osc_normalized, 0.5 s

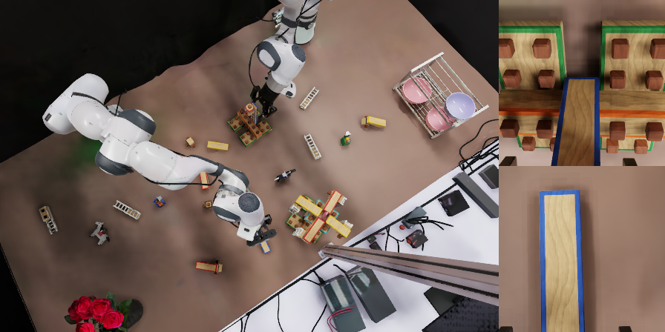R 731 -206 50, 26 -6 -96, -15 -99 2, 65. L 287 72 121, 1 -51 -86, 100 6 -2, 66. Camera 724 -233 1329, -19 12 -97, 53 85 0

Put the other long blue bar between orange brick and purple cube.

[0.019, -0.004, -0.065, 0.000, 0.000, 0.000, -0.50, 0.000, -0.016, -0.026, 0.000, 0.000, 0.000, -0.50]
